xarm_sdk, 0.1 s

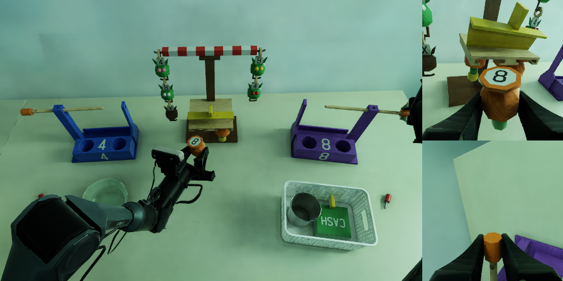R 508 -547 162, 56 -9 -82, -81 12 -57, 21. L 417 35 127, 88 -44 -18, -39 -89 23, 42. Camera 16 -12 766, 56 1 -83, 0 -100 -2
right.set_servo_cartesian([507.7, -547.2, 161.9, -145.1, -0.3, -98.8])
right.set_gripper_position(177)
left.set_servo_cartesian([416.6, 35.3, 127.2, 127.4, -72.9, 27.5])
left.set_gripper_position(360)

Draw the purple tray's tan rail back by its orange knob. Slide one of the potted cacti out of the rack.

right.set_servo_cartesian([505.5, -549.4, 163.0, -145.2, -0.3, -98.5])
right.set_gripper_position(89)
left.set_servo_cartesian([407.7, 39.7, 140.9, 111.6, -62.5, 46.7])
left.set_gripper_position(268)
